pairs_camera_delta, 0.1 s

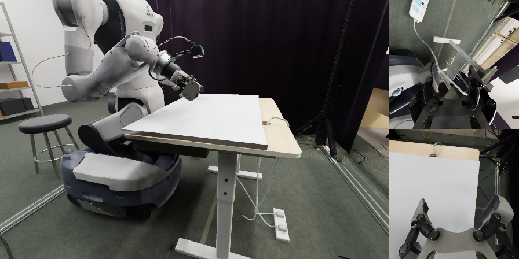R 27 -121 583, 82 57 8, -16 34 -93, 126. L -40 -234 1485, 62 78 12, 79 -62 -5, 71. Camera 222, -2 -93 -36

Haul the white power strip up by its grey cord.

L: position x=-10 y=+17 z=+2 rotation rx=-5.4 ry=-8.0 rz=-1.1 grip=-1
